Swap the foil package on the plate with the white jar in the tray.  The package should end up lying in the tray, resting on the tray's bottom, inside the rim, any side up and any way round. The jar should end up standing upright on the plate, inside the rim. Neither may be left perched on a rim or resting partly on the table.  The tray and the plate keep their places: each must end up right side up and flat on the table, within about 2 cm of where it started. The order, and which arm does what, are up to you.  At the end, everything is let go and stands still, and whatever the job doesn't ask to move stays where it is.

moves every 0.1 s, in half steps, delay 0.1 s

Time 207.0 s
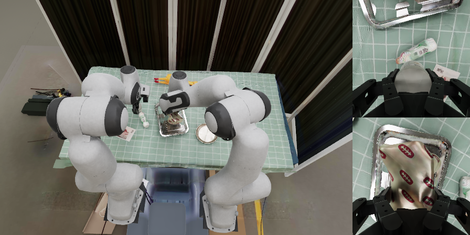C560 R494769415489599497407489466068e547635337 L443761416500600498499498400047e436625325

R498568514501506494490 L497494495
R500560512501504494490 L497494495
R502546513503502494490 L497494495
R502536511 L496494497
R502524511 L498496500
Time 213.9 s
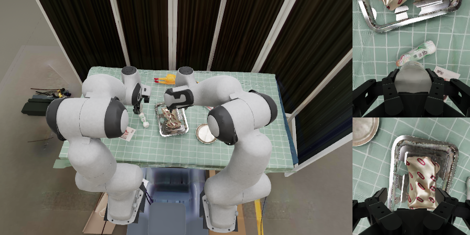C560 R506762415492600495405491469085e549631330 L446760415500600499498499400047e437624324

R594472451 L584500474
R569478463 L563500476
R571478463 L564500472
R573480464506500499500 L566500471
R584480460507500497500 L579500467
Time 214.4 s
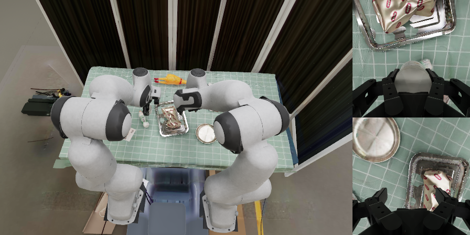C560 R521758409493600495405492469085e553626321 L461760413500600499497499400047e440624324

R569482467507500497500 L564500470
R571480465507500497500 L568500471
R573478466 L570500471
R584478462 L580500469
R568482469 L563500476
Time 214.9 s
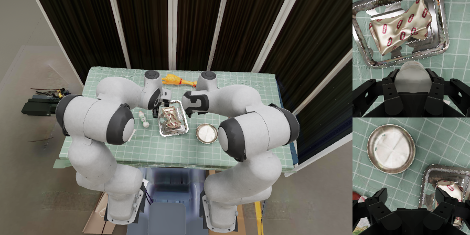C560 R535756404495600496405494469085e555624313 L475760408500600499497499400047e442624323

R571480465 L567500477
R573480462 L570500480
R582478457504500499500 L583500480
R565482464 L565502485
R567480463 L569504485
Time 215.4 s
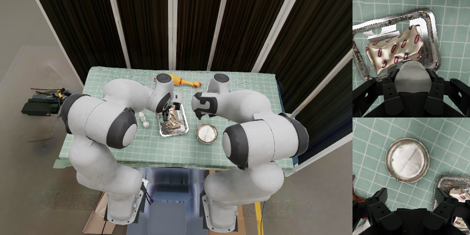C560 R548754399495600498405494470085e557622306 L489759403501600499498499400047e445624323

R570478459503498496500 L573504486
R581478455 L584504486
R567480463 L565504489
R572480462 L569506489
R578480459501498494500 L571506490
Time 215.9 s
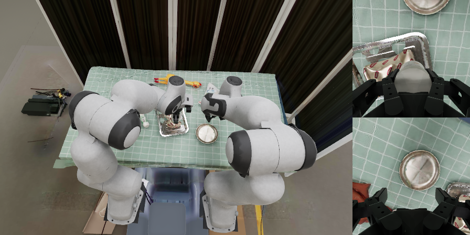C560 R560751394494600498405494470085e559621299 L503759400501600499498499400047e448625324

R587480454501496494500 L581506488
R572482462501496494500 L564506491
R574482460501498494500 L569506489
R576480460501498494500 L573506490
R585480456501496492500 L583504490
